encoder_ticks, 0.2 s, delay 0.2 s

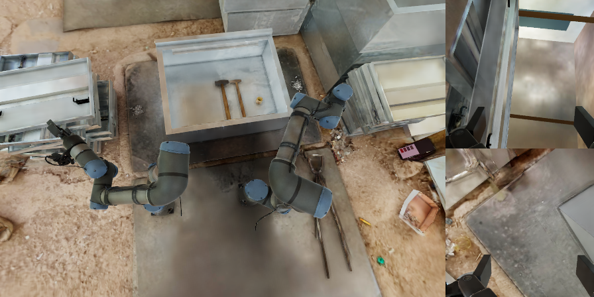R joints -121 -87 -96 -80 90 -181, 364 -651 314, 9 -6 -99, 51 86 0, 86. L joints -6 -68 -139 22 47 -93, 357 637 468, 76 65 -6, -2 12 99, 88. Camera -110 -13 1374, 30 -9 -95, -11 -99 5
675,1053,951,1137,3070,-8,86,1975,1272,468,2298,2585,987,88

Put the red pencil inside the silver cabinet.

501,1019,893,1200,3104,-444,85,1975,1272,468,2298,2585,987,88
